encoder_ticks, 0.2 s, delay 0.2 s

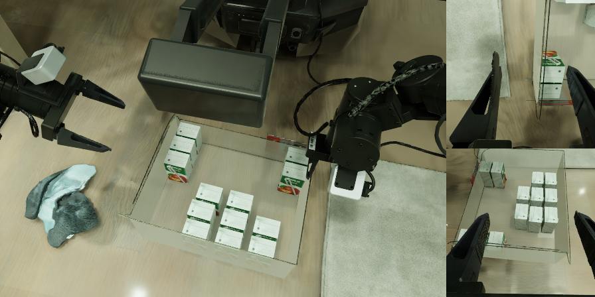R joints -10 69 -52 13 75 -106, 288 -204 320, -3 91 -41, 100 3 0, 80. L joints -50 84 -30 -45 48 -5, 252 167 221, 19 -1 -98, -5 -100 0, 58. Camera 556 42 768, -50 -11 -86, -21 98 0
1931,2836,1461,2201,2901,847,80,1479,3009,1704,1537,2599,1989,58

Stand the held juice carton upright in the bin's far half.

1931,2836,1461,2201,2901,847,80,1506,2975,1731,1553,2575,1991,58
